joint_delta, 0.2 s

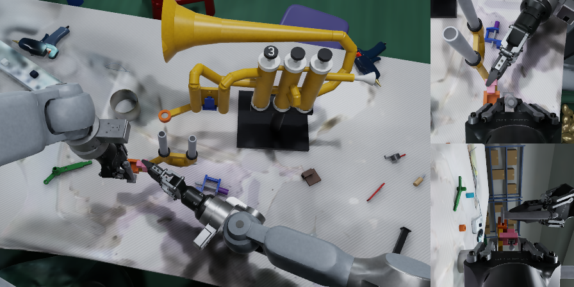R joints -29 77 -63 82 -45 -9 21, 390 301 171, 38 92 5, 3 -7 100, 35. L joints 97 34 -30 -112 -52 19 43, 353 328 188, 1 -19 -98, -99 -15 2, 16. Camera 95 58 1046, 41 9 -91, 21 -98 0

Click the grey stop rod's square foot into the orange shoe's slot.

R500500500500500500500465 L506502495506498501502484
